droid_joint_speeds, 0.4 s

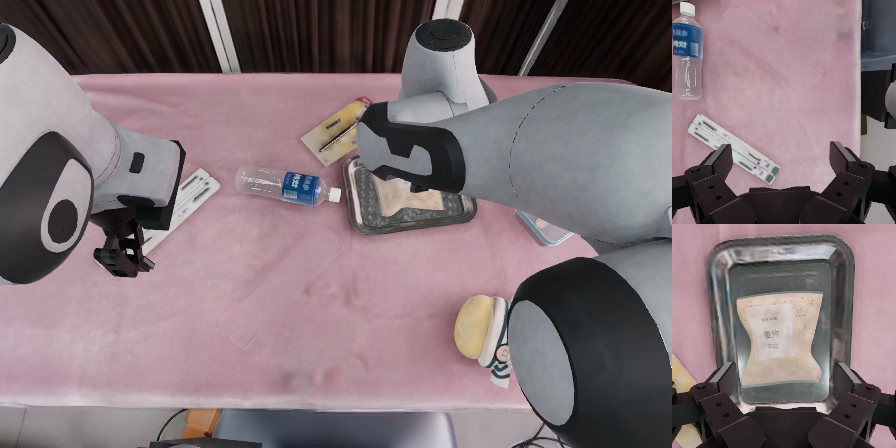R joints 10 23 5 -116 -5 139 53, 583 -96 108, 1 -2 -100, -98 -18 -1, 85. L joints 1 -41 1 -153 0 113 45, 334 262 313, 2 0 -100, -100 -2 -2, 85. Camera 126 -7 868, 40 5 -92, 9 -100 -2

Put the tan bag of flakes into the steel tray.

[0.00, -0.03, -0.01, -0.02, 0.01, -0.01, -0.01, 0.00, 0.00, 0.00, 0.00, 0.00, 0.00, 0.00, 0.00, 0.00]
